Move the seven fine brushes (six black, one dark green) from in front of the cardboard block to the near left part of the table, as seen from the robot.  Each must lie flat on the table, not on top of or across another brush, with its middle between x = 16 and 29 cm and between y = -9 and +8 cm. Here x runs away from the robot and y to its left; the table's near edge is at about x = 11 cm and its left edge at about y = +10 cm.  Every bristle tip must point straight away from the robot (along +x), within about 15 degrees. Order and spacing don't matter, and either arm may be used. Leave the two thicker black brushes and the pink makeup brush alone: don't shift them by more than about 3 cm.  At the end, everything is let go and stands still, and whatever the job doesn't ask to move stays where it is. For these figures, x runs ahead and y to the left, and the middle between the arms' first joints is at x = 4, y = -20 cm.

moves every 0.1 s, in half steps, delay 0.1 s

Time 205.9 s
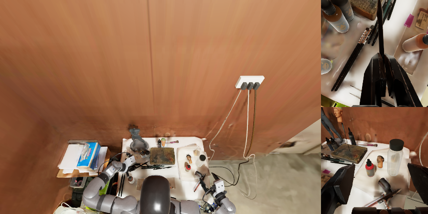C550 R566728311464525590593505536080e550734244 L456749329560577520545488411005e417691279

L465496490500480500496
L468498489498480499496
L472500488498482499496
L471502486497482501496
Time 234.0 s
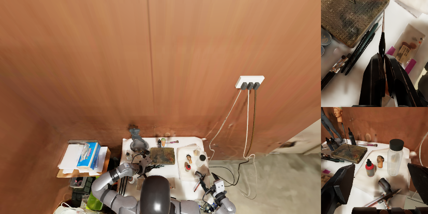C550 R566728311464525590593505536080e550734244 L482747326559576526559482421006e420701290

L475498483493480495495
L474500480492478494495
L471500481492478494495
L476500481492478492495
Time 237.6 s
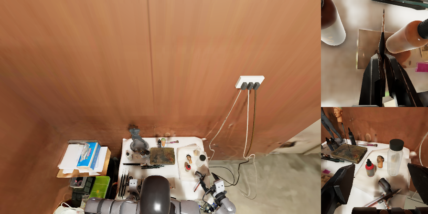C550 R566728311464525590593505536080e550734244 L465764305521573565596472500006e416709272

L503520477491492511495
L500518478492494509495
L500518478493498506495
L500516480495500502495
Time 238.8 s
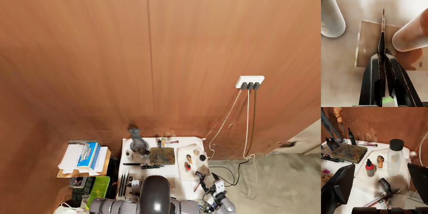C550 R566728311464525590593505536080e550734244 L465769305512575565598479506006e418717272

L501518477492502499495
L501516477494502499495
L502518475491502501495
L501520472490504502495
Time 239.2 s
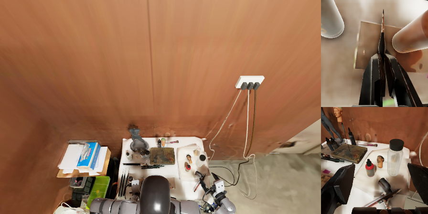C550 R566728311464525590593505536080e550734244 L465770305513574566597477506006e418718272

L499520471490504502514
L499518471490504502505
L498518469490502502500
L495520470490502504500
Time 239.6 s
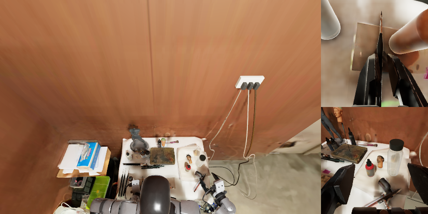C550 R566728311464525590593505536080e550734244 L466770306515573567597476505012e419718272

L496520468490502504500
L496520468488504503500
L496520468487504505500
L496520468487504505500
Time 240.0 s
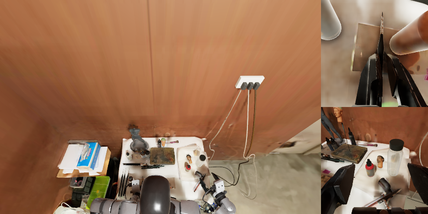C550 R566728311464525590593505536080e550734244 L466770306514573567597476506011e419718272

L496520468487502505500
L496518468488502503500
L496518468488502503500
L496518468488504503500
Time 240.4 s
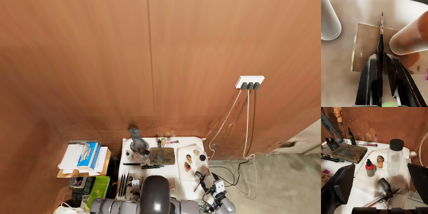C550 R566728311464525590593505536080e550734244 L466770306514573567597476506010e419718273

L496520468488504503500
L496520468488502503500
L496518468490502504500
L496520468490502504500
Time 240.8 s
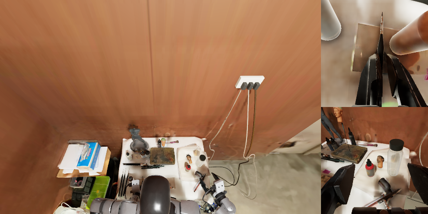C550 R566728311464525590593505536080e550734244 L466770306514573567597476506010e418718273

L494504467490504504500
L493488466487504505500
L491480466488504503500
L500476470490502498500
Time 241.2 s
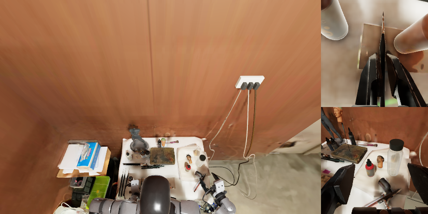C550 R566728311464525590593505536080e550734244 L464767305512574566598479506010e417714272

L498484473492514488500
L499488476496526479500
L497492477492534477508
L504496476490538476508
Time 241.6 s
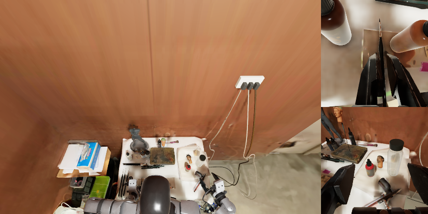C550 R566728311464525590593505536080e550734244 L463763305523572565596473496012e415706272

L503494473488542486505
L503492468486544492500
L502478470487546501500
L501466477488544503500
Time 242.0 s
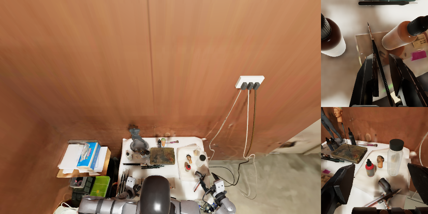C550 R566728311464525590593505536080e550734244 L463760305543570556590467472017e415693271

L504458486491544507500
L503456493492542509500
L504462506493542510500
L502470516493542510500
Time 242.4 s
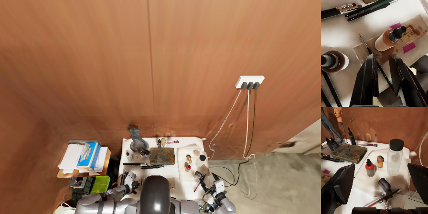C550 R566728311464525590593505536080e550734244 L463750307553572544581472448017e418681268

L500488520494536508500
L493500521497528507500
L493506521497524507500
L490508518499516508500
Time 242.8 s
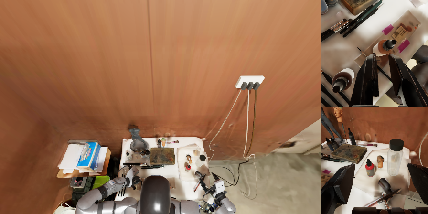C550 R566728311464525590593505536080e550734244 L466746313560574531567475430017e417683269

L492512518499516508500
L494516519499518506500
L498518525501522507500
L493518521501518509500
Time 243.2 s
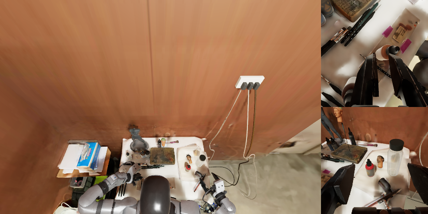C550 R566728311464525590593505536080e550734244 L467746316562574525559477422017e416687273

L496522520501516509500
L498524521501516507500
L503526523502518505500
L500524522503518508500
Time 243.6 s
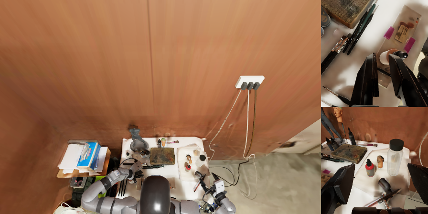C550 R566728311464525590593505536080e550734244 L470748320564575519549480415017e416693278

L502526520503518508500
L503528519503518508500
L506532518502518505500
L504532517501518507500
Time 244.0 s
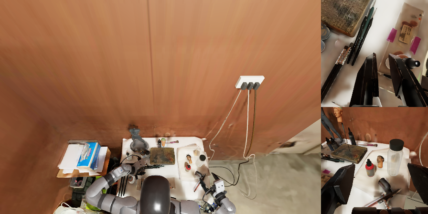C550 R566728311464525590593505536080e550734244 L473751324565575514538485409017e417698283

L497526512499510506500
L500524511500512504500
L502528512500514504500
L511530515503518503500
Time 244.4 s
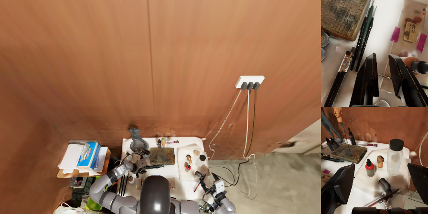C550 R566728311464525590593505536080e550734244 L475754326565576508528487405017e419703288

L507530514504516506500
L505530513502514505500
L504528510503514503500
L504526510501512503500
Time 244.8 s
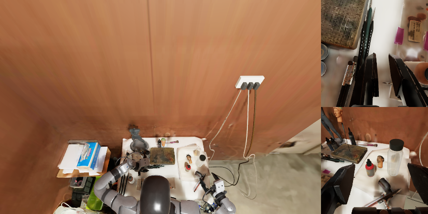C550 R566728311464525590593505536080e550734244 L478757329565576505519490402017e422706292

L503524508501512503500
L502518505501508503500
L498518504501506503500
L500518504501506503500
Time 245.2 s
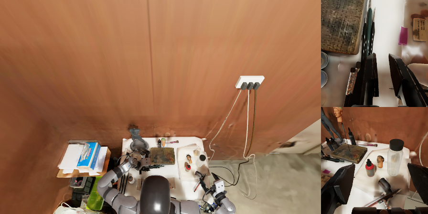C550 R566728311464525590593505536080e550734244 L479760330565576502513491401017e424708294

L502520505501508503500
L500520504501506503500
L499518502499506502500
L498514499
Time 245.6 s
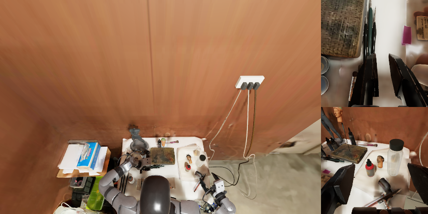C550 R566728311464525590593505536080e550734244 L481762332565576500509493401017e425710296

L498516499
L496516500
L498516499498502504500
L496516498
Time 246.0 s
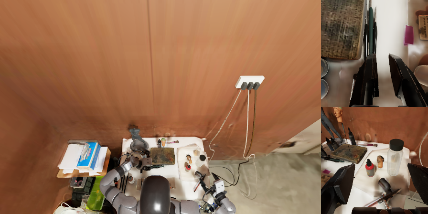C550 R566728311464525590593505536080e550734244 L481763332565576500508493401017e426711296

L497516497
L496516498499502502500
L498516499
L496514498
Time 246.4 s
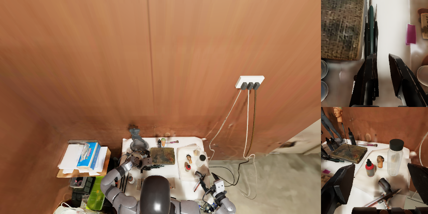C550 R566728311464525590593505536080e550734244 L481764333565576499507493400017e427711297

L495516496
L494518493
L496520494
L495520491
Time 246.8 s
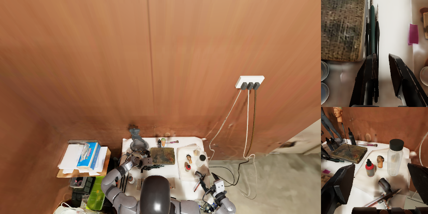C550 R566728311464525590593505536080e550734244 L482765333565576499506494400017e427712297

L494520493
L494516493
L494514493
L495512491
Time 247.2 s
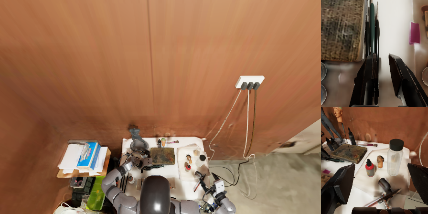C550 R566728311464525590593505536080e550734244 L482766333565576499506494400017e428713297

L495512491
L495512491
L495512491
L495512491
L495512491
L495512491
L496508494
L495508496
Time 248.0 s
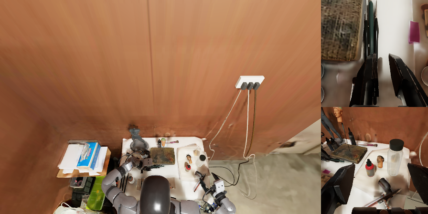C550 R566728311464525590593505536080e550734244 L481767332565576498506493400017e428713297

L495508496
L497508497
L498506495
L498506495
L495506496
L495506496
L495506496
L495506496
L495506496
L495506496
L495506496
L495506496
L497506497
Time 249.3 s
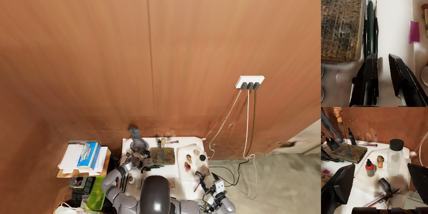C550 R566728311464525590593505536080e550734244 L481767332565576498506493400017e428713297

L497504497
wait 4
L499504502
L500508504
L500508504
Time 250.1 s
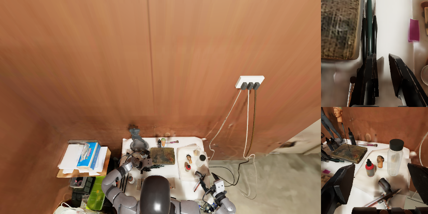C550 R566728311464525590593505536080e550734244 L481768332564577498506492400017e428713297

L502508501
L500506500
L503506499
L502508496
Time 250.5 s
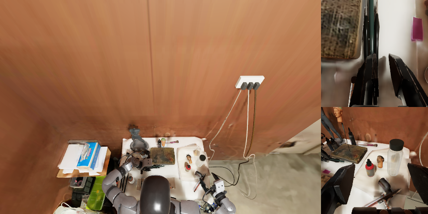C550 R566728311464525590593505536080e550734244 L481768333564577498506493400017e428714297

L502510494
L501510492
L500510489
L500510485
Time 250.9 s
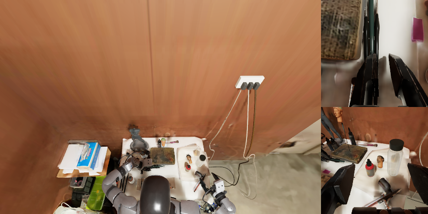C550 R566728311464525590593505536080e550734244 L481769333565576499506494400017e428714297

L500508480
L500508478
L501508477
L499508482
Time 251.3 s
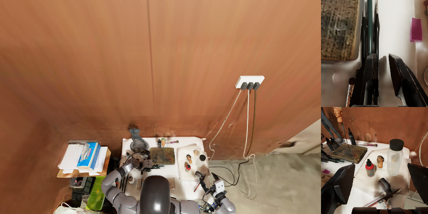C550 R566728311464525590593505536080e550734244 L481769331565576501506496400017e427713296

L498504484
L499500487
L498500490
L499500497
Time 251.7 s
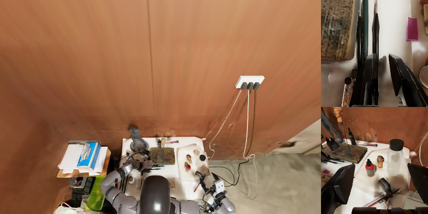C550 R566728311464525590593505536080e550734244 L481769330564577500506495400018e427713296

L499502502
L498504504
L498506504
L499508502
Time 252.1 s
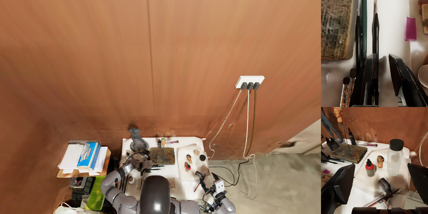C550 R566728311464525590593505536080e550734244 L481769330564577498505493400018e427713296

L500508500
L503508499
L503510499
L503510499
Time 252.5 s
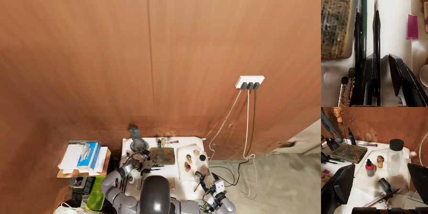C550 R566728311464525590593505536080e550734244 L481770330564577498506492400018e427714296

L501510498
L500510496
L500510496
L498510495
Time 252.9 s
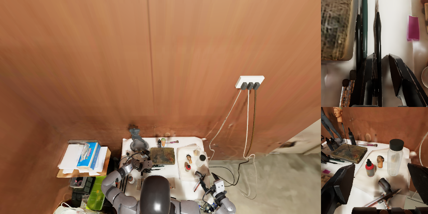C550 R566728311464525590593505536080e550734244 L481770330565576498505493400018e427714296

L498510495
L498510495
L498510495
L498510495
L498508495
L496508494
L496508494
L498508495497500503482
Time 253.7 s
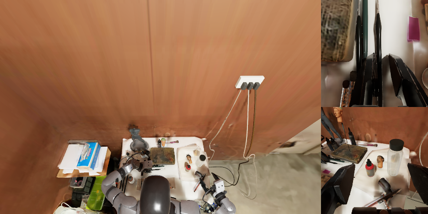C550 R566728311464525590593505536080e550734244 L482770330565576499505494400018e427714296

L496508494497498503482
L497508492497500503493
L497506492
L497506492
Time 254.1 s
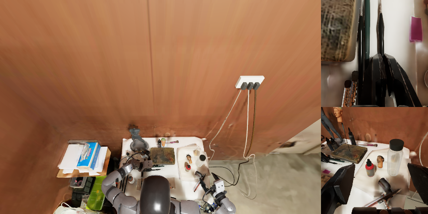C550 R566728311464525590593505536080e550734244 L482770331565576500506495400004e427714296

L497506492
L497496492
L497484492
L497472492
L498460499
L507464505
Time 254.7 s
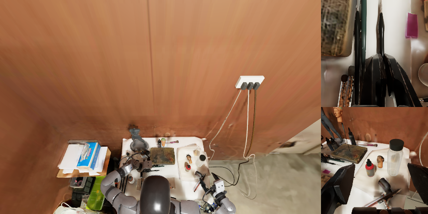C550 R566728311464525590593505536080e550734244 L480768329562578498507493400004e426712296

L508476506
L508484508
L508484508
L508484508
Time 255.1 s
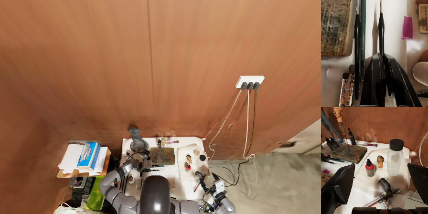C550 R566728311464525590593505536080e550734244 L480767329562578498506492401004e426711296

L508484508
L507484509
L507484509
L506488507
L504490506
L504490506
L504490506
L504490506
L504490506
L504490506
L504490506
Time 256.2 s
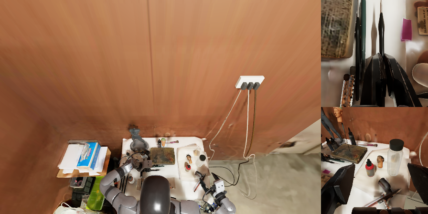C550 R566728311464525590593505536080e550734244 L481766329563578498506492400004e426711296

L502492505
L502494505
L502494505
L502494505
L502494505
L502494505
L500494504
L501496503
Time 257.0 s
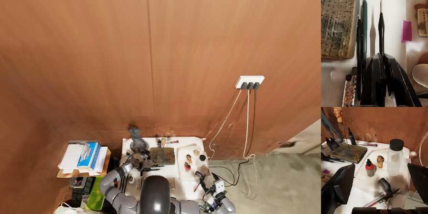C550 R566728311464525590593505536080e550734244 L481765330564577498506493400004e426711296

hold
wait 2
L491480496494486499497
L482458490487472499497
L479452482486460498497
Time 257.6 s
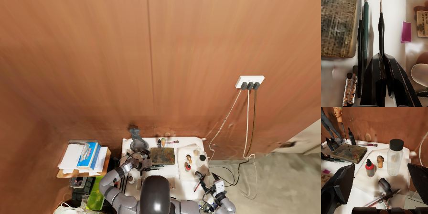C550 R566728311464525590593505536080e550734244 L480763330564577500511491401004e425709295

L488456477484458496497
L491462475485456494497
L491468470484454496497
L487472469487454495497
